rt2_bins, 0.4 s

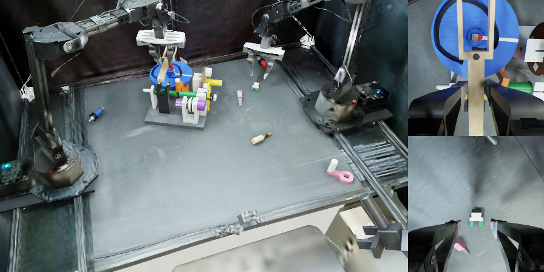R 240 -276 47, -19 16 -97, -63 -77 -1, 42. L 232 84 184, 11 -8 -99, -42 -91 3, 20. Camera -712 228 864, 64 -19 -74, -29 -96 0

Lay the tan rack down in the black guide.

0 128 128 128 128 128 128 78 128 128 127 128 128 127 253
